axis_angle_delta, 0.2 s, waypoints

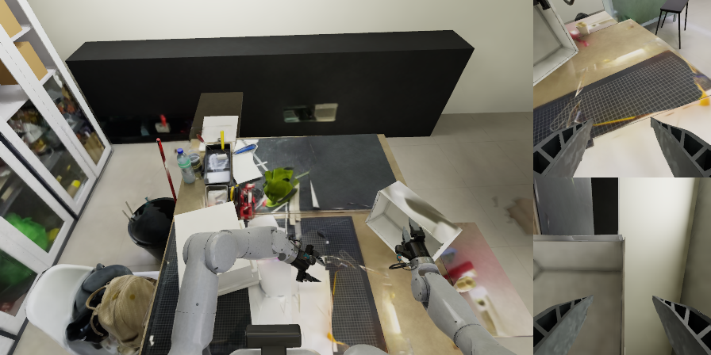R 510 -517 250, 100 -5 0, 0 1 100, 59. L 374 -181 134, -18 -75 -64, -91 37 -18, 60. Camera -79 -4 1174, 68 2 -74, 0 -100 -3

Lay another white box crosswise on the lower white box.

right position: 1.7 -1.2 0.1; rotation: 0.24 0.12 0.96 0.7; gripper: 4.6
left position: 0.0 0.1 0.1; rotation: -0.01 -0.98 0.19 0.9; gripper: 5.9
